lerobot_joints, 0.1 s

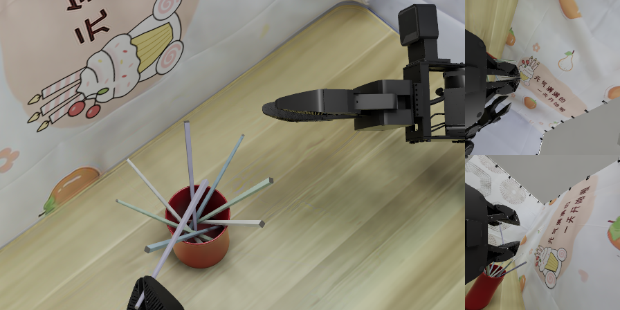R joints 20 -15 -15 -115 -78 45 38, 398 -131 282, 64 74 22, 46 -13 -88, 44. L joints 43 25 1 -134 56 1 -21, 358 129 290, 82 -56 12, -50 -61 61, 4. Camera 166 218 949, 30 -35 -89, -76 -65 0
{"right_j1.pos": 19.6, "right_j2.pos": -15.0, "right_j3.pos": -14.6, "right_j4.pos": -114.7, "right_j5.pos": -77.5, "right_j6.pos": 45.0, "right_j7.pos": 37.7, "right_grip.pos": 48, "left_j1.pos": 43.0, "left_j2.pos": 25.2, "left_j3.pos": 1.3, "left_j4.pos": -134.0, "left_j5.pos": 56.0, "left_j6.pos": 1.2, "left_j7.pos": -21.4, "left_grip.pos": 4}

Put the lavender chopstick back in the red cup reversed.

{"right_j1.pos": 18.2, "right_j2.pos": -14.6, "right_j3.pos": -11.9, "right_j4.pos": -111.9, "right_j5.pos": -81.7, "right_j6.pos": 43.5, "right_j7.pos": 37.5, "right_grip.pos": 48, "left_j1.pos": 40.2, "left_j2.pos": 22.7, "left_j3.pos": 0.5, "left_j4.pos": -130.6, "left_j5.pos": 63.7, "left_j6.pos": 2.1, "left_j7.pos": -24.8, "left_grip.pos": 0}
